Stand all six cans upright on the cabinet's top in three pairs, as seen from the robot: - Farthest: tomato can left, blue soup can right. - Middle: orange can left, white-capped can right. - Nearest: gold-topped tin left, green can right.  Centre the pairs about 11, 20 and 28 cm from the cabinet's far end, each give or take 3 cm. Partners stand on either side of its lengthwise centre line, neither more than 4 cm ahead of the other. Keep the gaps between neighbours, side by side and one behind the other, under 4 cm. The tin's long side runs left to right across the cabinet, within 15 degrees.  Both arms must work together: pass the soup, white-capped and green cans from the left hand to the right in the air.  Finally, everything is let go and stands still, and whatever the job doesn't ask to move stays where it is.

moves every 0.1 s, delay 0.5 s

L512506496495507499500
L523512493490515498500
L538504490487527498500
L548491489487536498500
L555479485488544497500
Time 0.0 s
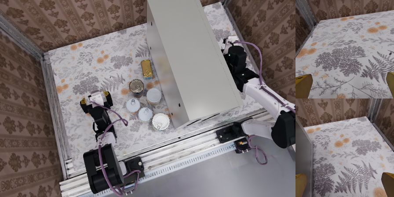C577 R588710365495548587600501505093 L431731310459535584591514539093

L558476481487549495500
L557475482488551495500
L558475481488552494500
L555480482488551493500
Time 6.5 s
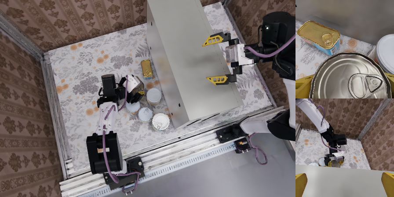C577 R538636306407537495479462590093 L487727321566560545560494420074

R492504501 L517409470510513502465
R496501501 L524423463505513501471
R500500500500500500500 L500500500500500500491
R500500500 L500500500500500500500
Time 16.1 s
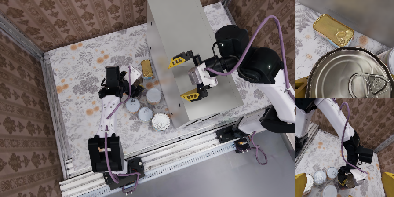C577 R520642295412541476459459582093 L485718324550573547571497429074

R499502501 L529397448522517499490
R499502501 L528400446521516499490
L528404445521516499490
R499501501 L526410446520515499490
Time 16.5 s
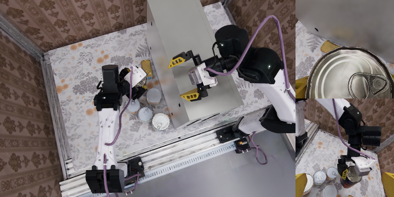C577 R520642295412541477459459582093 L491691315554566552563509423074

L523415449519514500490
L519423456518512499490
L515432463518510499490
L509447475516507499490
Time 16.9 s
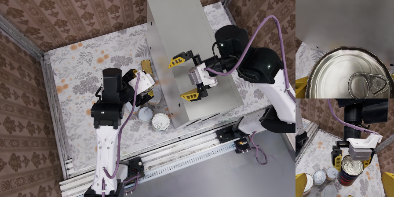C577 R520642295412541477459459582093 L499669303559561553553520418074

L506457484515505499490
L503466492513503499490
L501471495513502499490
L501471495513502498490
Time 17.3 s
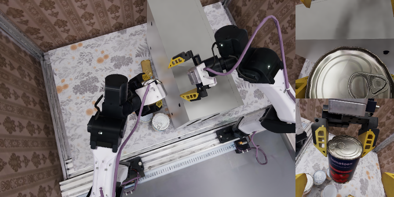C577 R519642296412541477460459582093 L506650292565555552543529415074

L500470494513503498490
L501470494513503498490
L501470494514503498490
L501469495514503497490
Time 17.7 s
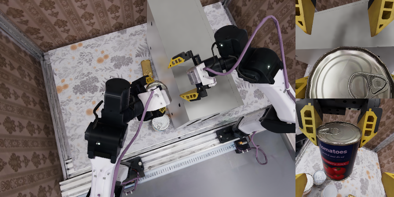C577 R519642296412541477460460582093 L507647289566555551541530414074

L501469494514503497490
L501469494514503497490
L501469495514503497490
L501469495514503497490
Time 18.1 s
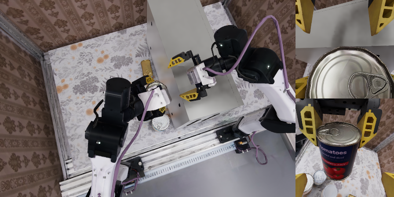C577 R519642296412541477460460582093 L507647289566556551541529414074

L501469494514503497490
L502469494514503497490
L502469494514503497490
L501469494514503497490
L501469494514503497490
L501469494514503497490
L501469495514503497490
L501469495514503497490
L502471494514503497490
L502473495513503497490
L502473495512503497490
L501473495512503497490
L502473495512503497490
L502473495512503497490
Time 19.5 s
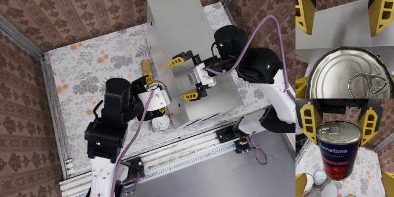C577 R519642296412541477460460582093 L507646289566555551541531414074

L502474495512503497490
L502474495512503497490
L502474495512503497490
L502474495512503497490
L502474495512503497490
L502474495512503497490
L502474495512503497490
L502474495512503497490
L502474495512503497490
L502475495512503497490
L502477495510502497490
L502482495508502498490
L502487496506502498490
L501490497505501498490
L501491498504501498490
L501491498504501498490
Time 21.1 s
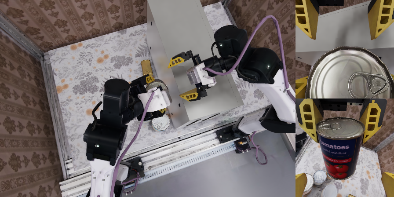C577 R519642296412541477460460582093 L507643289567552553540535416074

L502492498503501498490
L502492498503501498490
R495497498500501502500 L502492498503501498490
R490494496501502505500 L501492498503501498490
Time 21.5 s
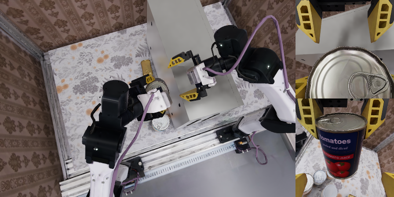C577 R519642296412541477460460582093 L507641288567551554540537416074

R480501494500502505500 L501492498503501498490
R473509494498502504500 L501492498503501498490
R470516495498502502500 L502492498503501498490
R470518497498502500500 L502492498503501499490
R475517499 L502492498503501499490
R478518500498502498500 L501493498503501499490
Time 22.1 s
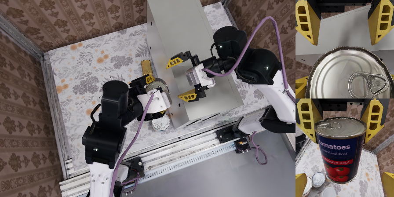C577 R516642294411539477460459582093 L507641288567550554540537416074

R484518502498502497500 L501495499
R488516502498502497500 L501496499
R493513503499502498491 L501497499
R496512503499502498491 L501497499
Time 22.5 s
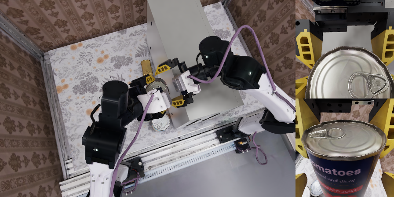C577 R507646290411538475460459582093 L507640288567550555540538416074

R497511503499502498460 L501497499
R498510503499501498460 L501497499
R499509502499501498460 L500496500
R498509502499501498460 L501496500
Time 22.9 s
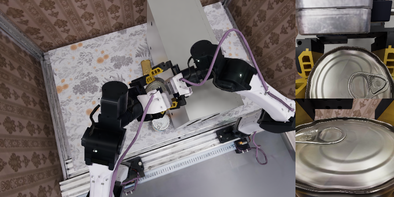C577 R504648290411538474459460582090 L507640288568550555540538416074

R498509502499501498460 L501497499
R499509502 L502497499
R499509502 L501497499
R499493500501500504490 L499509499496499501490
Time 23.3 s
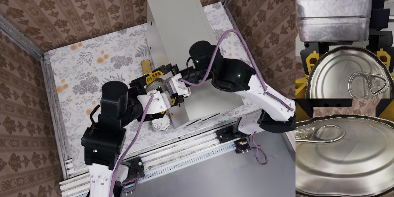C577 R503649290411538475460460582074 L507640288568550555540538416074

R500476498504499511490 L497522498490498503490
R500476499504499510490 L497521497490499503520
R500477499504499510490 L498521496490500503520
R499477499504499510490 L493529489487502503518
R500477499504499510490 L488540482482503503500
R499476499504499510490 L475542477481503502500
R499475499504499511490 L466544472480503501500
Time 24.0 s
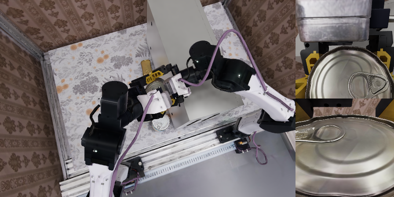C577 R503649290411538475460460582074 L507640288568549555540538416074

R504466508503503514490 L464544473481501500500
R510457516503506518490 L469545472481501498500
R516449534502511522490 L476558472480498497500
R524442549502515526490 L478569474479495495500
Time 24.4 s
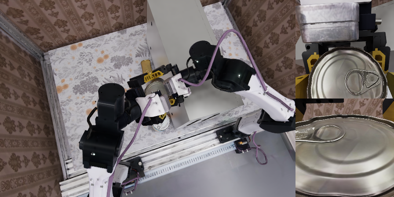C577 R503649290411538475460460582074 L505640286570547554537540416092

R532432564502520529490 L486586472475491493500
R536424569503522532490 L490590474475488491500
R534429578501525531490 L498594477476487491500
R531438585500528529490 L500594482476485491500
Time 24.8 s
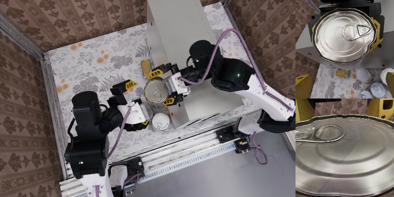C577 R503649294409536478464462585074 L492644282567547557540542419092

R530440586498529528490 L506593488477484490500
R528441588497531527490 L508594492477483491500
R522454588494531523490 L513591496478484491500
R520459585492532521490 L514586501480483491500
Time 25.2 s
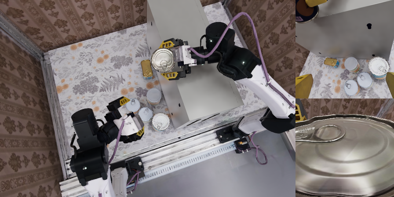C577 R511643322403523504496464593074 L488667273565550557548530418092

R517467570492530516490 L517577505481484493500
R514473558492529513490 L517572509482485495500
R508472538496523511490 L513560512484487499500
R503472524498518510490 L509553513485489502500
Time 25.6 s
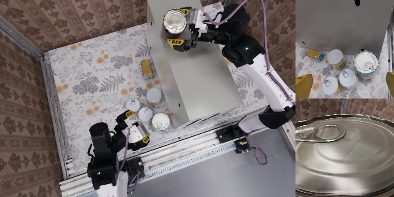C577 R518640350406512532529478593074 L494691268566549557556519419092

R503468509506511511490 L502545510486490504500
R503462497512505512490 L498546505484492506500
R505467494514502512490 L493545499484492507500
R507471494514502511490 L490543495484493508500
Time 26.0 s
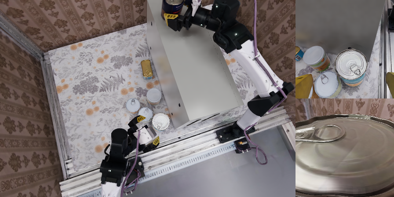C577 R518644371417516554554495584074 L505707267571547553556508417092

R509472494512502510490 L489543494484493508500
R510473493510502508490 L488543494484493508500
R509488494504503503490 L488543494484493508500
R508503496499503499490 L488542494484493508500
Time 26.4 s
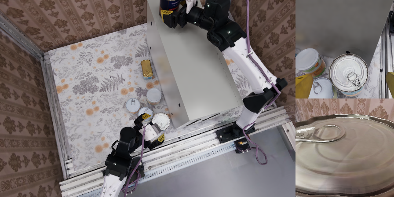C577 R516652375421521558559500580074 L509709270571546553557507418092

R508503496497503498520 L488542494484493508500
R508501496496502497520 L488542494484493508500
R508501496497502498518 L488542494484493508500
R507498496498502499500 L488542494484493508500
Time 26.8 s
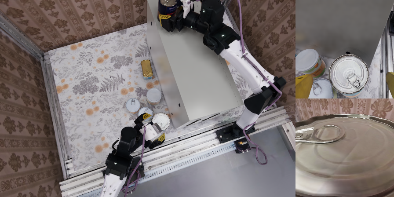C577 R516656375421519559560499580074 L509709270571546553557507418092

R512496492498501499500 L488542494484493508500
R518498488497500498500 L489537494485494507500
R529492479498499498500 L492527493488496506500
R539484470 L494518493491497504500
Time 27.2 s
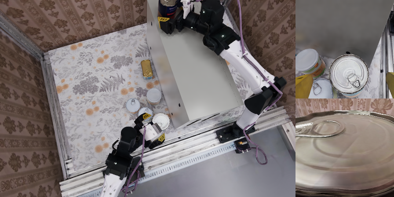C577 R516657375422522558560500580092 L509710270571546553557507418092

R540478471 L495514493493498503500
R536475476502501500500 L496513493493499503500
R526483483502501500500 L496513492493499503500
R519496489500501499500 L496513492493499503500
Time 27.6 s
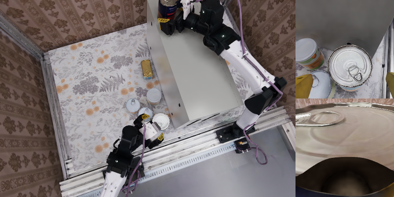C577 R518658373422524558560501580092 L507716270567553553560503420092

R514505494 L496513492493500503500
R512506496 L497513492493500503500
R511504495 L497512492494500502500
R511502495 L497512492494500502500
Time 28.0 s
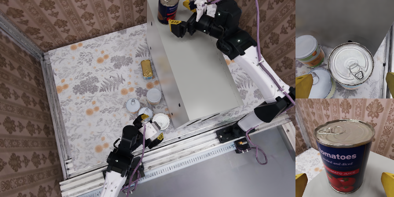C577 R527649366422520559561500580092 L507717270566553553561503421092

R510502495 L497512492494500502500
R510502495 L497512492494500502500
R510502494 L497511492494500502500
R510502494 L497510493494500502500
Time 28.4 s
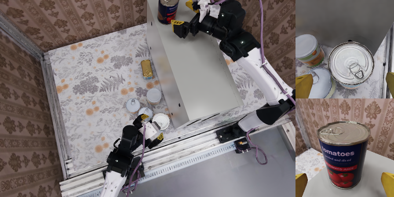C577 R528649366422521560561500579092 L507717270566553553561503421092

R510502495 L498507495496500502500
R510501494 L499505496497500501500
R510501494 L499504497
R510501495 L499504497
R510501495 L499504497
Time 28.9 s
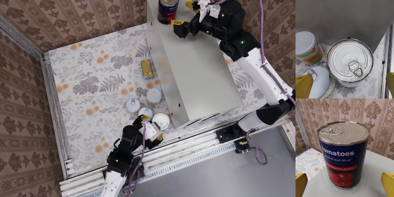C577 R528650366422521560561501579092 L506719269565556551561501421092

R510501494 L499504497
R510501494 L499504497
R510501495 L499504497
R511501495 L499503498
R510501495 L499502498
R510501494
R510501494
R510501495
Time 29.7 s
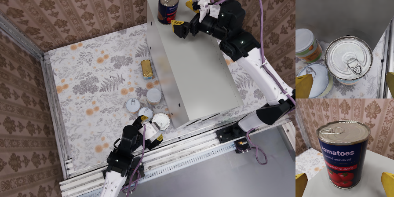C577 R528650366422521560561501579092 L506719269565557551562500421092

R510501495
R510501494
R510501494
R510501494
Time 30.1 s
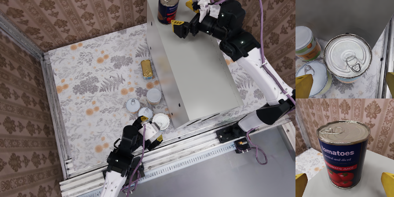C577 R528650366423521560561501579092 L506720268565558550562499421092

R510502485500494496500 L505495510505499499500
R509503476502488494500 L510491520510498497500
R512500455504478492500 L517496527511498496500
R514497438505470490500 L522501531510498496500
R517490418508463489500 L522504529508499496500
R519484405510458490500 L521503526507499496500
R515483398510456491500 L517500522507499496500
R512483396510454492500 L516499518507499496500
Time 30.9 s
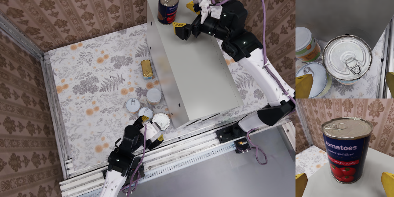C577 R529650362419523554555498584092 L508721270565557551561501421092

R505488403510456493500 L512497514506499497500
R500495410509458493500 L509498511505499498500
R490501425507464494500 L506495509504499498500
R483507443505469494500 L504495508504500498500
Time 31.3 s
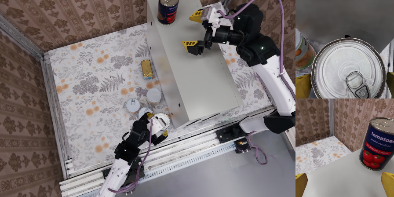C577 R534646339408529525522487597092 L514729274565559549561499420092

R476513464502479495500 L503494507504500498460
R473514478500487497500 L503493507504500498460
R480514486498493497500 L503495505503500498460
R485512492498497498500 L502496504503500498460
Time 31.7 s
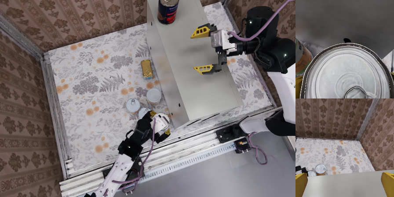C577 R533637313405531493483470594092 L516731276565559549560499420092

R490513500498499497500 L507467510509501494460
R493513503497500497500 L512438516515502491490
R496509503 L510423511513502492490
R496508503 L509409509512503492490
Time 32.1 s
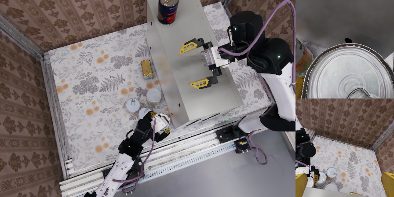C577 R526638302409534476465467588092 L516731276564559549561500421085

R496508503 L508389507514505491490
R496508503 L506379503514507491490
R496508503 L501378499512508492490
R496508503 L497382496511509493490
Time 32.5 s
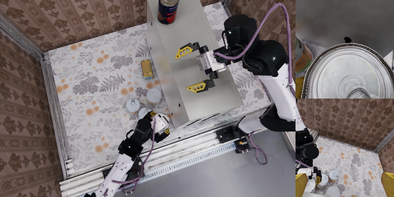C577 R524639301409534475464468587092 L516729275563561547561498421085

R496508503 L489387493512512494490
R496508503 L485393492513515494490
R496508503 L478401497517518495490
R496507503 L476405502521520495490
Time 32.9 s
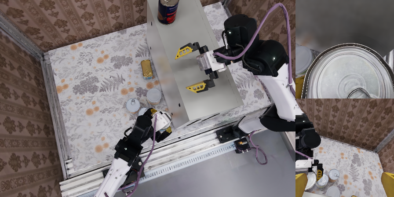C577 R524639301410534475464468587092 L516704276564560548560499420085

R497505502 L486410513525521496490
R498503502 L499413523527522496490
R498503501 L518419526526521496490
R498502501 L529423526524519495490
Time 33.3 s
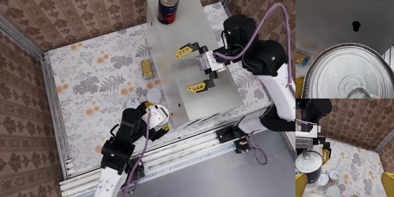C577 R524640302410535475463469588092 L507676277566558548558501419085

R498502502 L532431519521516495490
R498502502 L533437513520515495490
R498502501 L526446506519513495490
R498502501 L520453502518511495490
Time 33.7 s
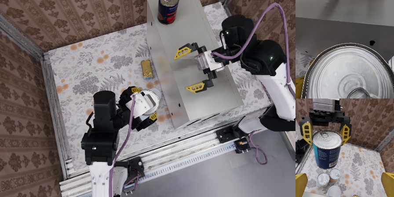C577 R524641302410535474463470588092 L500657288569553549551511415085

R499502501 L513461499516508495490
R499502501 L510464497516507495490
R499502501 L508466496515507495490
R499502501 L507466497515507495490
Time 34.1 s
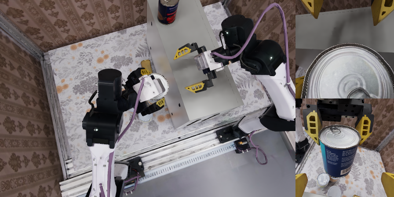C577 R524641302410535474463470588092 L508646295574549546542518411085

R499501501 L508466497516507495490
L508466498516507495490
L508466498516507495490
L508466498516507495490
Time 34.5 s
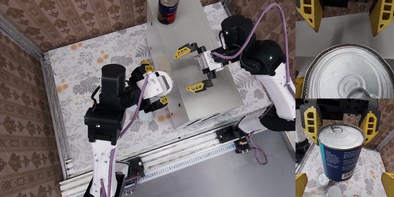C577 R524641302410535474463470588092 L509644296575549545541519411085

L508465498517507495490
L508465498517507495490
L508465498517507495490
L508465498517507495490
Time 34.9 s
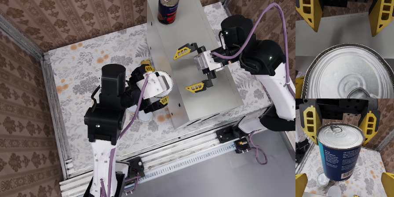C577 R524641302410535474463470588092 L509644295575549544541518411085

L508465498517507495490
L508465498517507495490
L508467498516506495490
L507473499513506495490
L506479501511504496490
L505482502509503496490
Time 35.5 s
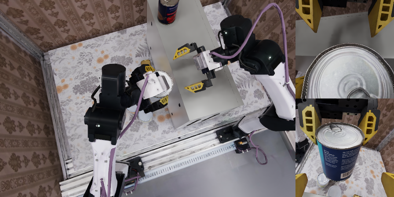C577 R523641302410536474463471588092 L509644295575549544541519411085

L504483502509503497490
L504483502509503497490
L504483502509503497490
L504484502509503497490
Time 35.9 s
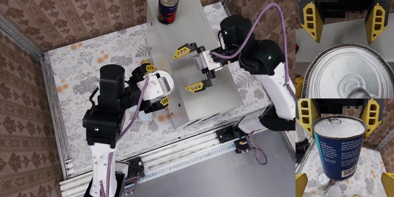C577 R523641302410536474463471588092 L510640294577545545538523411085

L504484503508502497490
L503485503508502497490
L503487503507502497490
L503487502507502497490
L502488502507501498490
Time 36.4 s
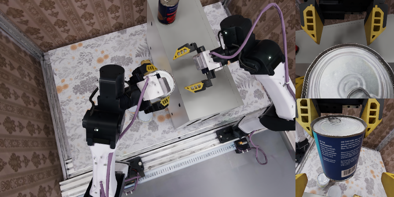C577 R523641302410536474463471588092 L510640294578544545538524411085

L502489503506501498490
L502489503506501498490
L502489503506501498490
L502489502506501498490
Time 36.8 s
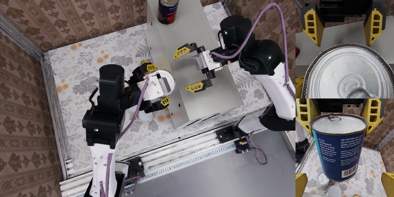C577 R523641302410536474463471588092 L511639294578543545537525411085

L502489502506501498490
L502489503506501498490
L502489503506501498490
L502489502506501498490
L502489502506501498490
L502489502506501498490
L502489502506501498490
L502489503506501498490
L501490502506501498490
L501492501504501498490
L501494500503500499490
L500495500
L500496500
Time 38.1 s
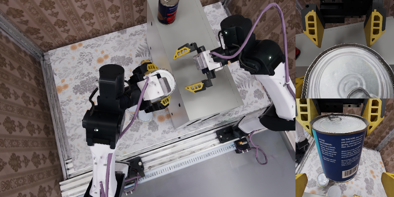C577 R523641302410535475463470588092 L511638295579542545537526411085

L500496500
R493500499500501501500 L500496500
R486500498500502503500 L500496500
R476504495500502503500 L500496500
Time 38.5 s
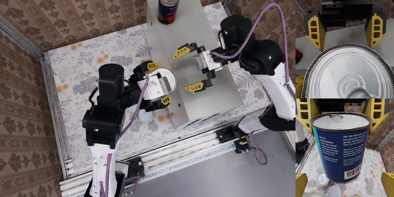C577 R523641302410535475463470588092 L511637295579541545537527411085

R470510494499503503500 L500496500
R468513494499503502500 L500496500
R469516497499503501500 L499497499
R476511498501503501500 L499498499
R480511499501502501500 L499499499
R484512500 L499499499
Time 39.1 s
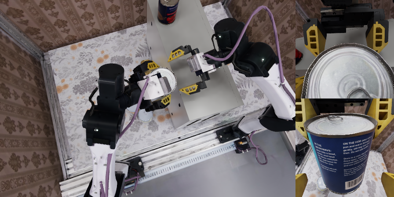C577 R516644300410535473462473588092 L511637295580540545537528411085

R488513501499501499500 L499499499
R492512502 L499499499
R494511502 L499499499
R496510503499500498460 L499499499
